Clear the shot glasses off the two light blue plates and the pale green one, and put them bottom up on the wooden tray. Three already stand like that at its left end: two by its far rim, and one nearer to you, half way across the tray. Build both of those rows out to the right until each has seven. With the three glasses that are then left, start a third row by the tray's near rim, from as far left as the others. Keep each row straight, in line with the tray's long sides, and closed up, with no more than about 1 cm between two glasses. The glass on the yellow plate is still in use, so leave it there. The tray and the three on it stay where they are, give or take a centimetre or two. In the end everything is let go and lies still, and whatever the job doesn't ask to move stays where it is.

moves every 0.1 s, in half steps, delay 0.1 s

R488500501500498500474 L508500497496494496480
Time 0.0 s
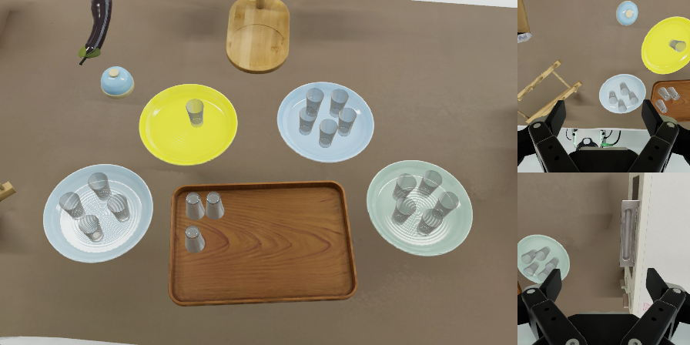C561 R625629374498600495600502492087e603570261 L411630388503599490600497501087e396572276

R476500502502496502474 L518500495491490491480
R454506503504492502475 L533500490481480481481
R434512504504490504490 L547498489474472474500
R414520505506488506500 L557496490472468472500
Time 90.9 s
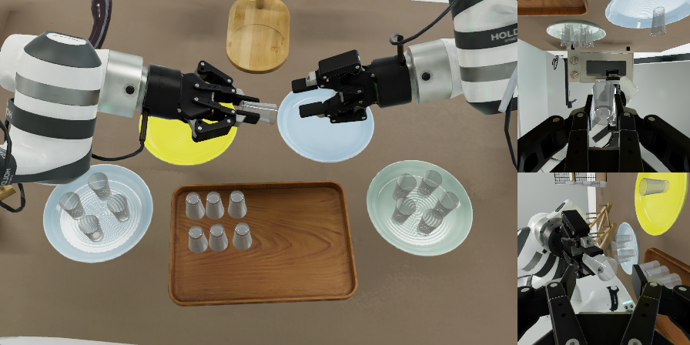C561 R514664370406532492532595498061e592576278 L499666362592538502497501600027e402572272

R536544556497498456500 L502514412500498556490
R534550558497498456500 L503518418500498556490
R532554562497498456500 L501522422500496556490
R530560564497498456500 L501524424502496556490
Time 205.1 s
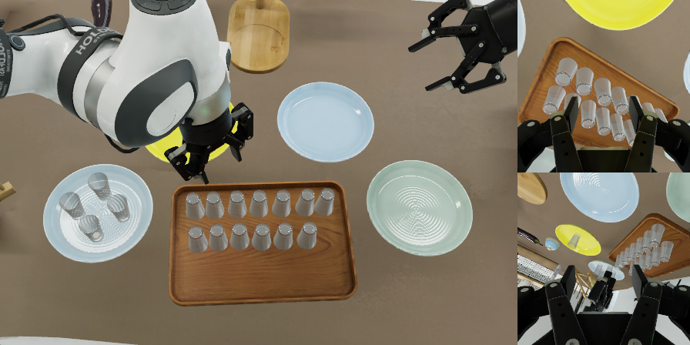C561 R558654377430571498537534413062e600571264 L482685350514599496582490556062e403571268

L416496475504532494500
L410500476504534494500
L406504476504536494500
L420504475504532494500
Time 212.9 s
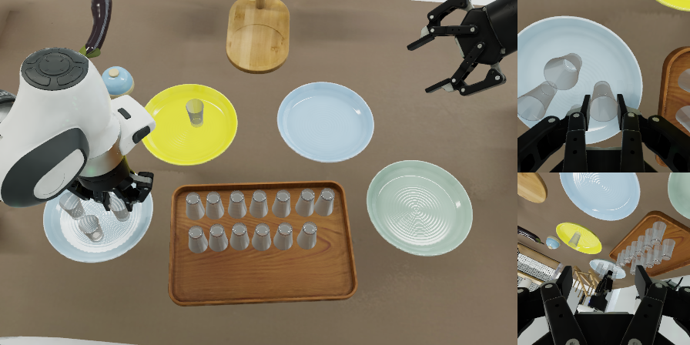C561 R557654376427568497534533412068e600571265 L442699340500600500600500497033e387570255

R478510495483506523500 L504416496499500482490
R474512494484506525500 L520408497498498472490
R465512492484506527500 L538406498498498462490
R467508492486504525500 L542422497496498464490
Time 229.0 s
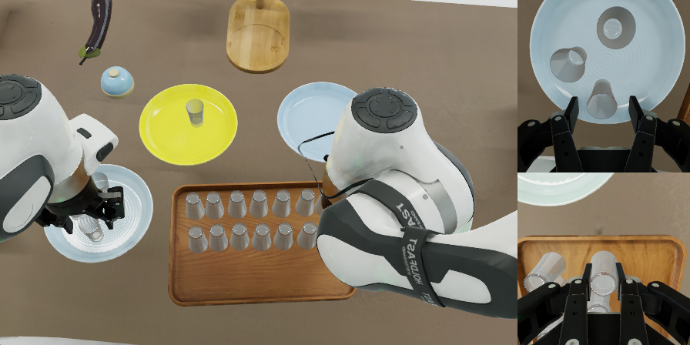C561 R531701329501600501505501400027e589569249 L432701330500600500599500513061e388571239

R493504508498500502525 L500496502500500500460
R496500504498500502525 L500494502502500500460
R500496502500498500525 L500492502502500500460
R502496498500498500517 L500492502502500500460
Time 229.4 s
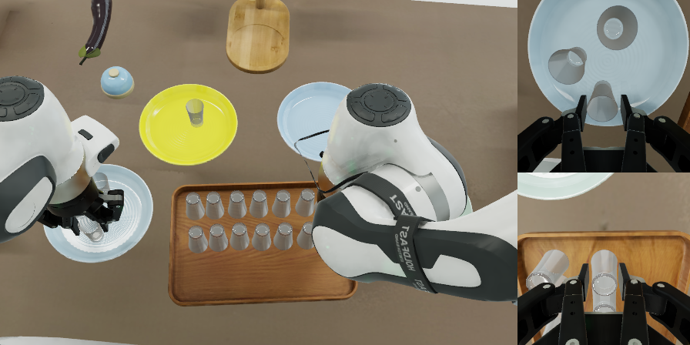C561 R529702330500600499504499400046e588570253 L432701330500600500599500513033e389571240

R504496496500498500505 L500492502500500500466
R504496496 L500494500500500500466
R504496496 L500494500500500500466
R504496496 L500496498
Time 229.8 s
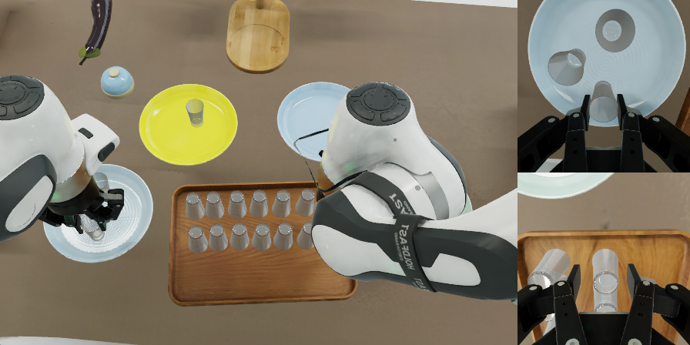C561 R529702331500600500504500400052e588570253 L432701331500600500599500513033e389571240

R504496496 L498496496
R504496496 L498498496
R504496496 L498498496
R504496496 L498498496
R504486496 L498482498
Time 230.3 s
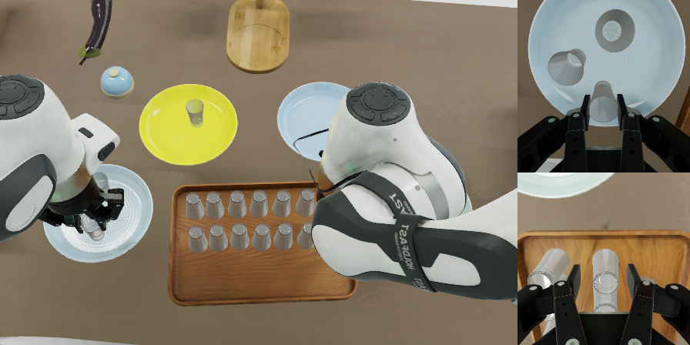C561 R529702331500600500505500400052e588570252 L432701330500600500599500513033e389571240

R504474496 L500466498
R502454496501500508500 L500436500501500490490
R500438498501502518500 L502412500503500482490
R496426498500502532500 L514396505504502466490
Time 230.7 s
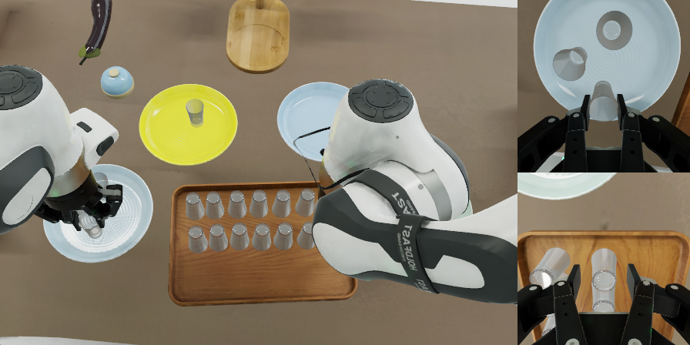C561 R529699330498600499506499400051e589569249 L432695331501600499599500513033e386573236

R496422496499502544500 L531388508505504452490
R495430492499502546516 L553398513505506446490
R493438488499502544516 L567410518503506448490
R491448487498504538516 L574426521501506454490
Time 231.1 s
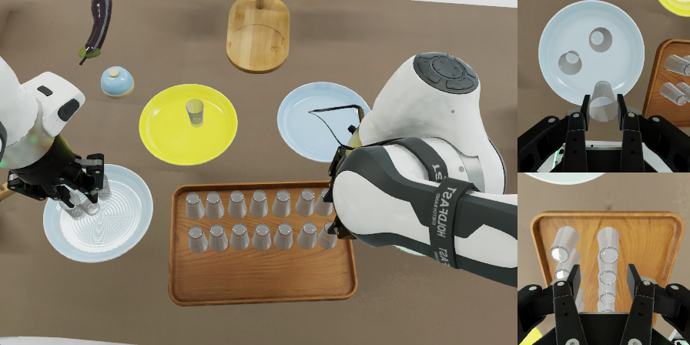C561 R528687332476597498506500400064e593569241 L435678334522598503597478512033e379576228

R486454495498504536500 L582440531501506458490
R482456507498502536500 L587450539499504460490
R481458517498502536500 L591456546499504460490
R485468515498502528500 L575474545500502468490
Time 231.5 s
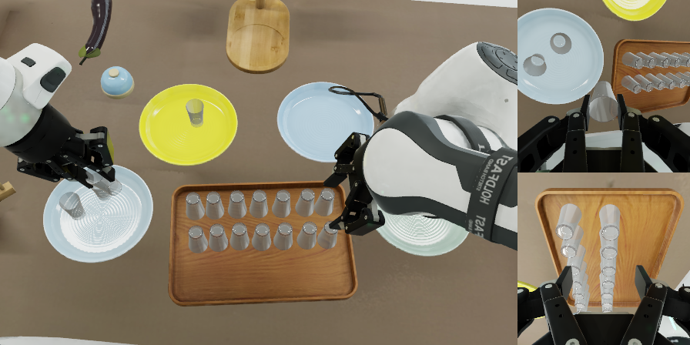C561 R526680333460591498506501400068e597569237 L445668338540592503591460510033e373577230

R480466531498502530500 L578486555500502468490
R473458548496502532500 L584494563500502466490
R468452564496502538500 L593494570500502464490
R474466556496502528500 L570504560500500474490e530474586
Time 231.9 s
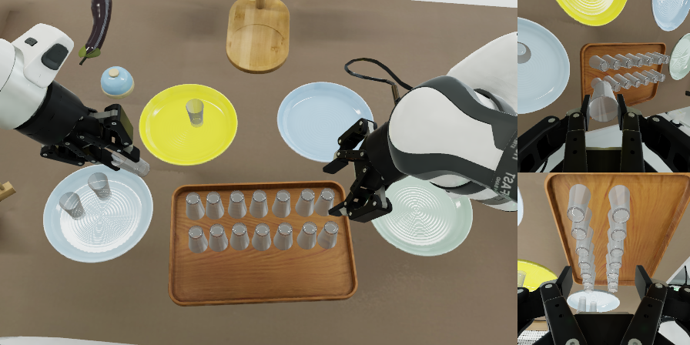C561 R525674337447584499505502400068e598569238 L456663343555583503583445508033e372575236

R472476566496502528500 L570510566500500474490
R469484572494502530500 L575514569502500472490
R465482580494502534500 L583516577502500468490
R466486590494502536500 L587520581502498468490
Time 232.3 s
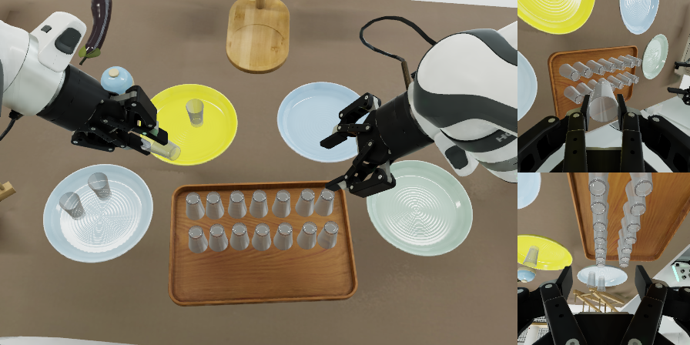C561 R522668344435576498505502400068e598568243 L466661348568574502573432506033e374573246

R466490596494502538500 L590524584504498468490
R468492598494502538500 L588526587504496470490
R466498592494502538500 L588528585504496470490
R462502589494502538500 L589530582504496468490
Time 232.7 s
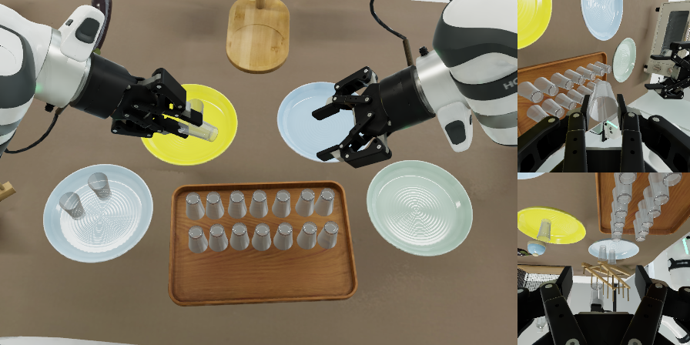C561 R518663355421561497505502400068e596569253 L479660356581559502558419505033e380571258

R463506579494504536500 L583530573504498470490
R458510571494504538500 L578532567506496470490
R456514563494504538500 L570532562506496470490
R461518553494504534500 L556532555504496474490
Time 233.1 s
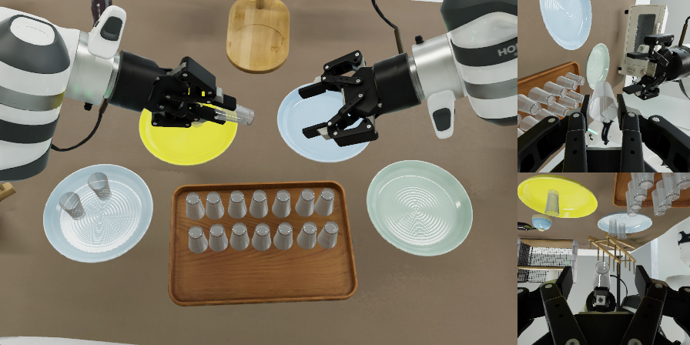C561 R512661362410544497505502400068e594571264 L491659361591541501541409504033e390571268

R463520542494504536500 L543532547504496472490
R466520534496504536500 L533532542506494472490
R470518530496504534500 L526532536506492474490
R482520527495504522500 L516536533505492484490
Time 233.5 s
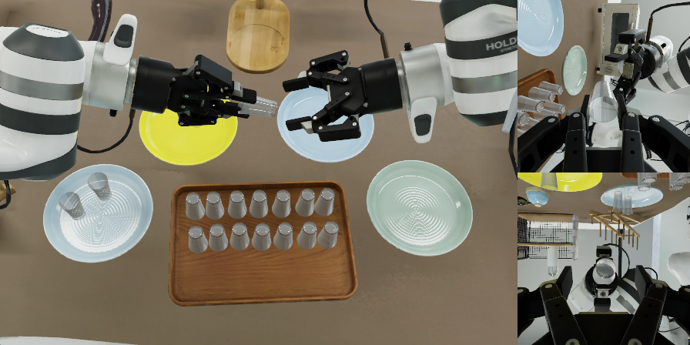C561 R506661364404527496505502400068e592574271 L498658363597523499523403502033e399572273

R484520527495504522500 L506536534505492484490
R484516527496504524500 L500532534505492482490
R482516525496504530500 L496532534505492478490
R486522525496504526500 L494540534503492482490
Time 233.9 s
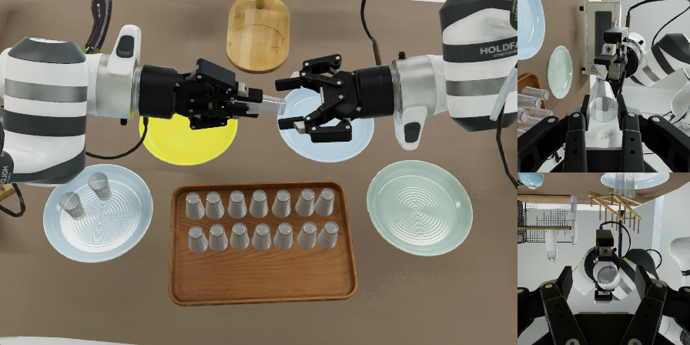C561 R503659364401515495505502400068e591576276 L500657363599511498511401501033e403573277

R486528527496506524500 L492544533503490484490
R484528527496506524500 L494544532503490482490
R486524525495504518500 L494542530503490490490
R490524525497504512500 L494544530504490496490
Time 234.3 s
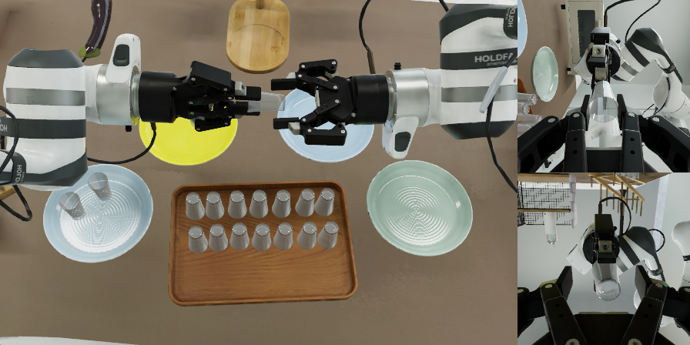C561 R502660364400503495505502400068e590578280 L500657363600499497499400501033e407575281

R496524524496504506500 L494544530502488502490
R498522524496504502500 L494538530502488504490
R497520522496504502500 L494536530502488504490
R497522520496504502500 L494536528502490504490
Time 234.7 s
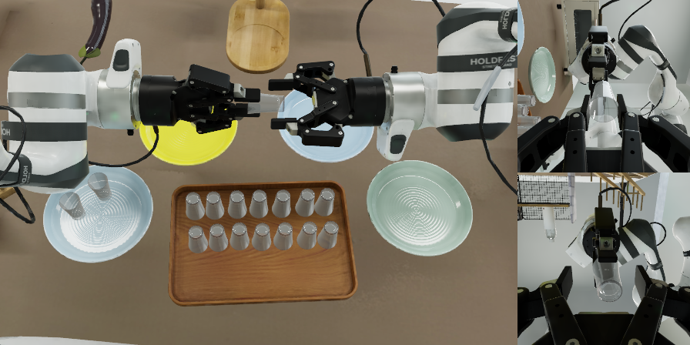C561 R501660365400501495505502400068e589579283 L499658364600497498497400501033e409576282

R497522518 L496536524502492506490
R497520514 L497532518502494506490
R499512508 L501520512
R498502504 L503506508
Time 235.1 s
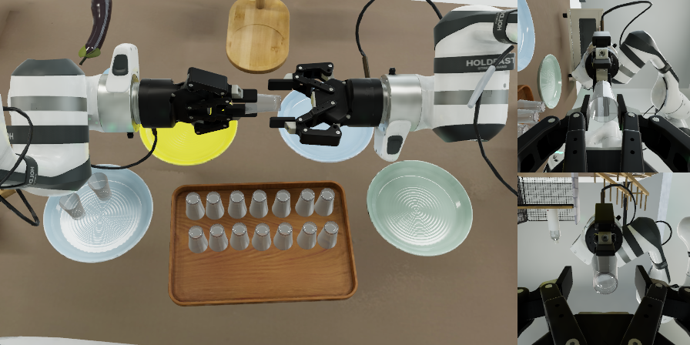C561 R501663367400500497503500400068e589581285 L498663367600499502499400500033e411577284

R500496500 L502496502
R502492498 L502494500
R502494496 L502494496
R502494494 L502496494
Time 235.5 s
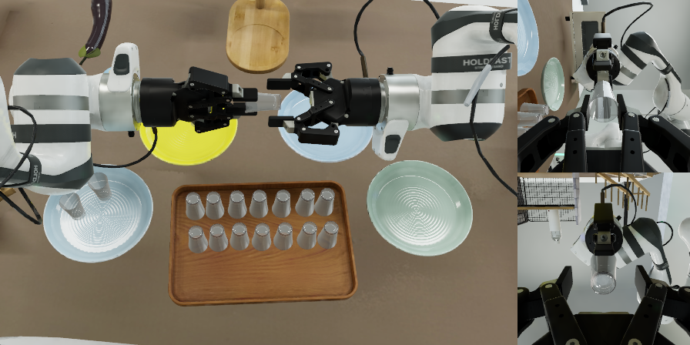C561 R501663368400500497503500400068e588581286 L499663368600500502500400499033e412577284

R502496494 L502496494
R502496494 L502496494
R502496496 L500496496
R502496496 L498496496
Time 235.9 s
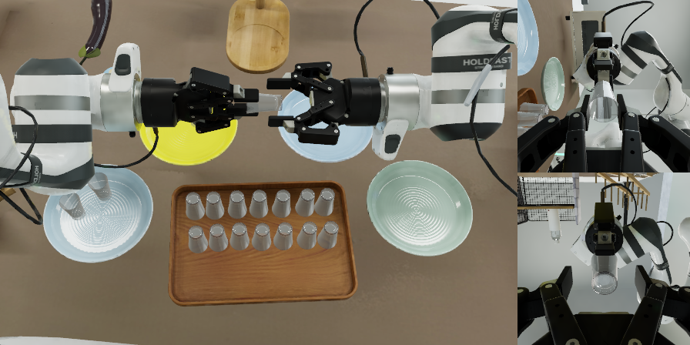C561 R501663368400500497503500400068e588581286 L499663367600500502500400499033e412577284

R502496496 L498496498
R502496496 L498496498
R502498494 L498496498
R502500494 L498496498
R502502494 L498496498
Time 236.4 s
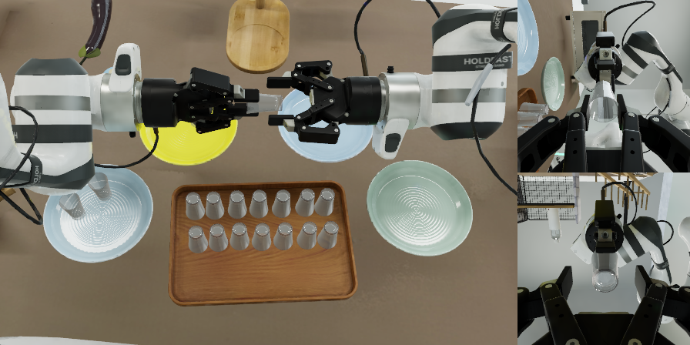C561 R501662368400499497503500400068e589581285 L499663367600500502500400499033e412577284

R502502496 L498496498
R502502498 L498496496
L498496496
L498498496
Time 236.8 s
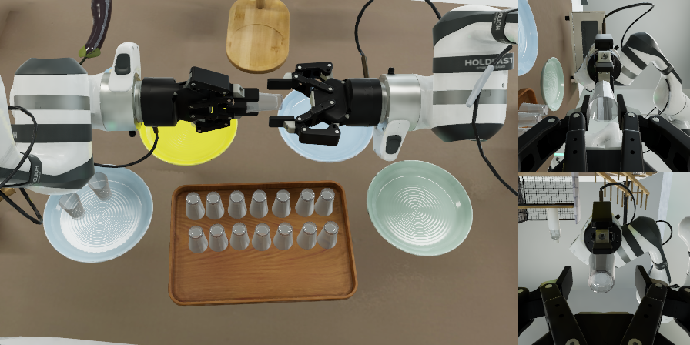C561 R501663367400499497503500400068e589581285 L499662367600500502500400499033e412577284

L498500496
L498502496
L498502496
L498502496
hold
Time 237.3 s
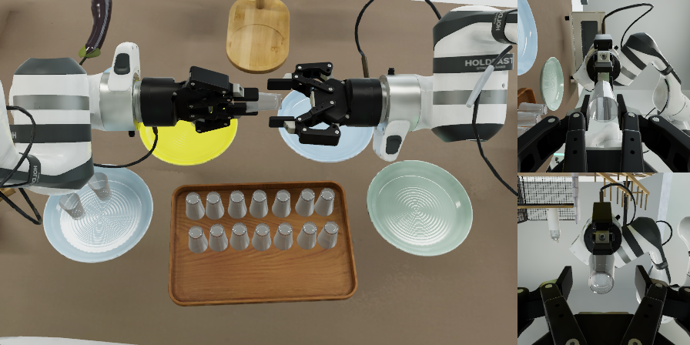C561 R501663367400499497503500400068e589581285 L499662367600500502500400500033e411577284

hold
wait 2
R500502500500500498460
R500502500500500498460
R500500500500500498460
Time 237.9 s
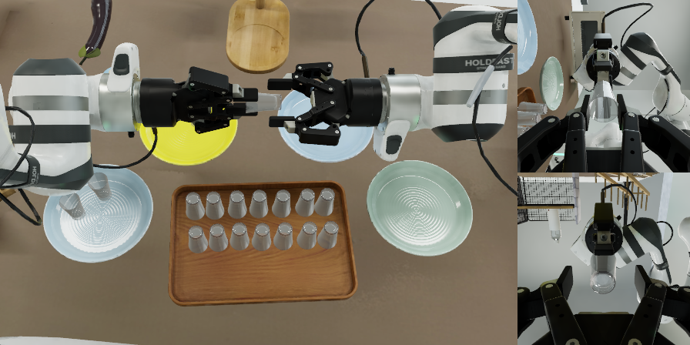C561 R501663367400500497503500400052e589581285 L499662367600500503500400500033e411577284

R500500498500500500460
R500500498500500500463
R500500498500500500474
R500500498500500500474
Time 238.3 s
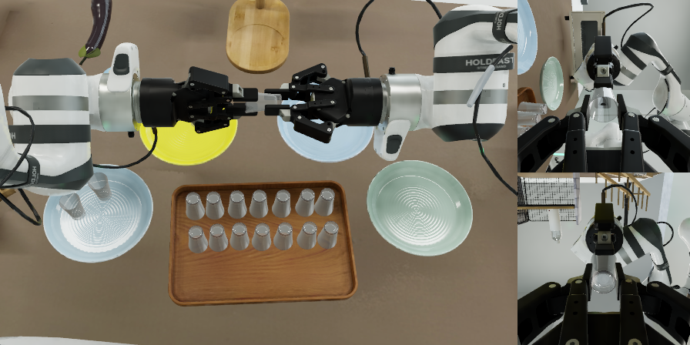C561 R501663367400500497503500400026e589581285 L499662367600500503500400500033e411577284

R500500498500500500474
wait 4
L500500500500500500528
L498500500500500500528
R510500499499500492490 L492502501500500506528
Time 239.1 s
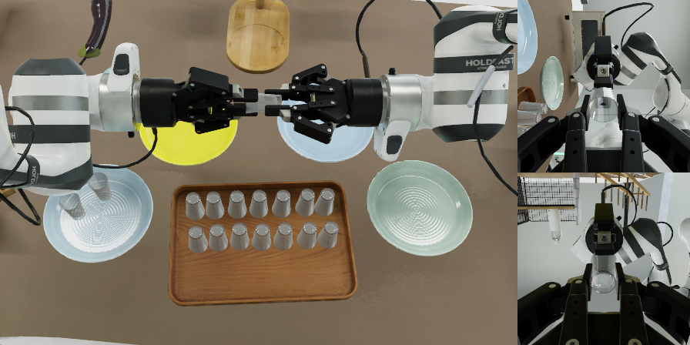C561 R501663367400500497503500400026e589580284 L499662367600500502500400500042e411576283

R520502501501500484490 L486502501501500514520
R529502490500498468490 L472498498502502526506
R537500478499498456490 L463492492502502534500
R523498456499498448490 L449488485502502538500
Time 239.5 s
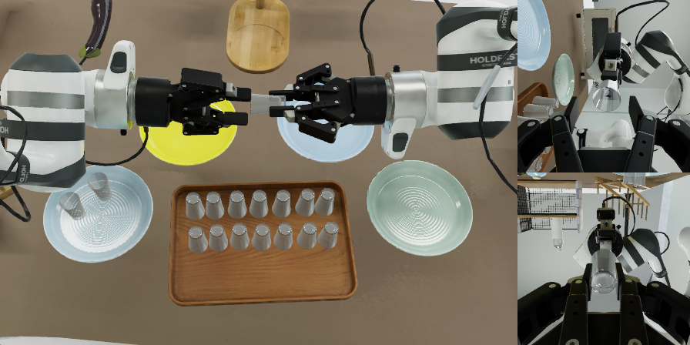C561 R504665367401512498502501400026e590578280 L495666366599513500513401498061e407575281

R508496439501498446490 L439490480503502540500
R485500419501498448490 L430498468502502538500
R468506408501498450490 L423506461502500536500
R467510418499498460490 L438508464502500526500
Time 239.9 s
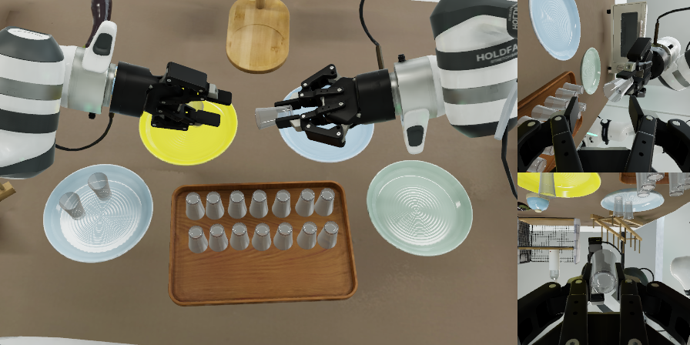C561 R504664359407538498502501400026e592572266 L484666364593536499536407494061e396572273

R463516418499498460490 L437514462502500526500
R463522420499498460490 L433522460500502528500
R468520432498498464490 L442520466500500526500
R463520428498498462490 L440518466500500526500
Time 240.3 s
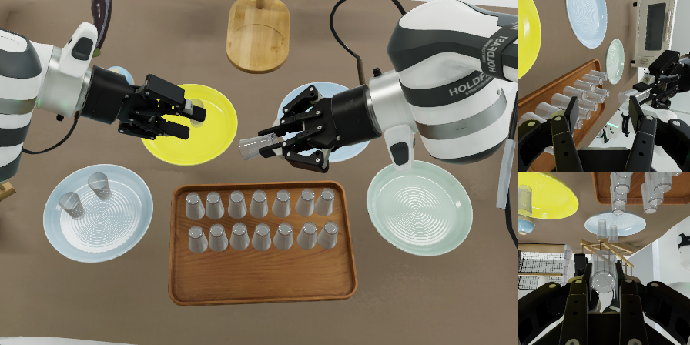C561 R498667347417555498503501400026e592570256 L474670359586550498550414492061e386571266

R463520426499498460490 L436520464502500528500
R466518434500500464490 L444518466500500526500
R461520430500500464490 L440518464502500526500
R461524426500500462490 L435520462502500528500
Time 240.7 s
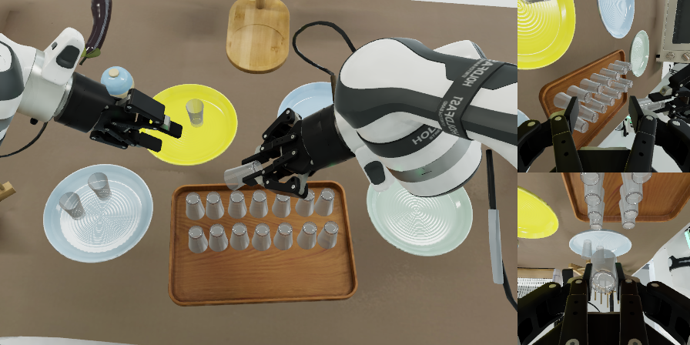C561 R493670337429570498504501400026e592569250 L464674355578563497562423489061e381571261

R466524434500500466490 L442520466500498526500
R461524430500500464490 L438520464500498528500
R461526426502500462490 L433522462502498530500
R464522434500500464490 L440520466502498526500
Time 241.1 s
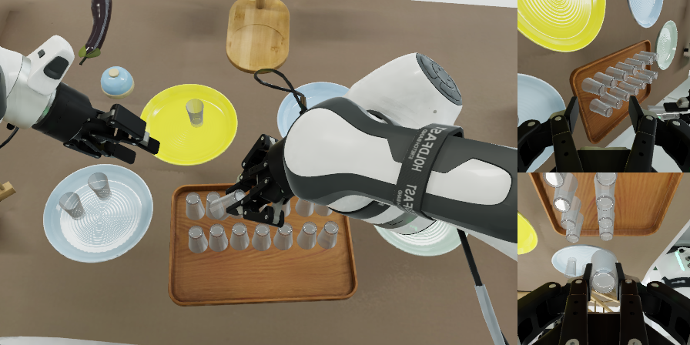C561 R488674326444583498504501400026e591569246 L453679351566575497574434486061e377571254

R458524439502500464490 L436522464502498528500
R456526445501500460490 L429526460500500532500
R459522461500500466490 L438524464500498528500
R454522471498500466490 L436524464500498528500
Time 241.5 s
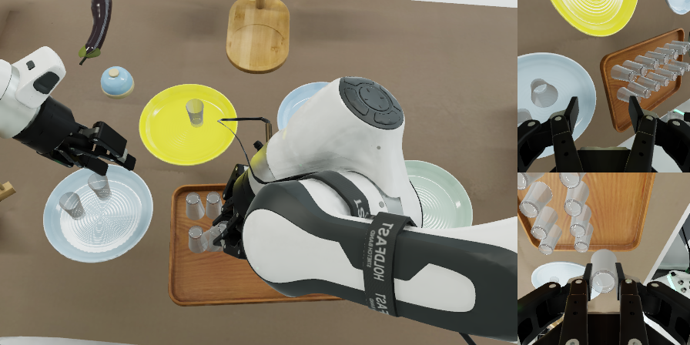C561 R484677316461592501505503400026e589569245 L443683346553585498583447484061e376572247

R457528483496500466490 L437526462500498528500
R459532493494502466490 L440526464500498528500
R460534503492502466490 L448524465500498526500
R465532510492502468490 L456522471500498524500
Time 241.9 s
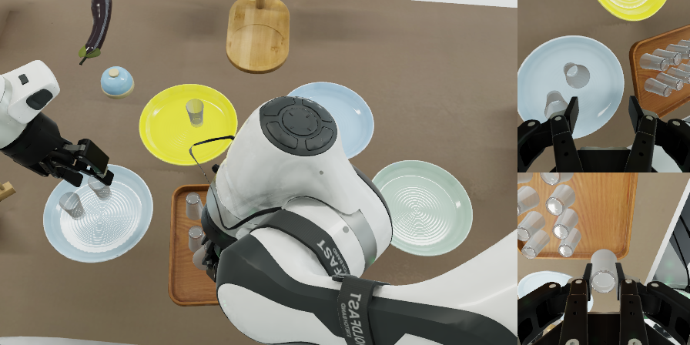C561 R481680311477597502505504400026e586570248 L434687343540592499590461481061e377573242

R469528516492502472490 L464520474499496522500e526502466
R471526518492502476490 L471518478499496520500e526502472
R475522516495502478490 L475514482499496516500
R479520513495502480490 L477514483499496514500
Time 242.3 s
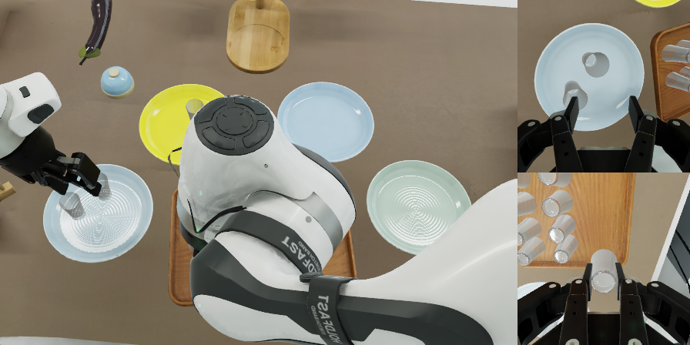C561 R479682312489599502506502400026e582571254 L429689340530595500593470480061e379573238

R481518511495502482490 L479512483499496512500
R483516509495502484490 L481512483499496512500
R483516509497502484490 L481512483499494512500
R485516509497502486490 L485508485499494510500
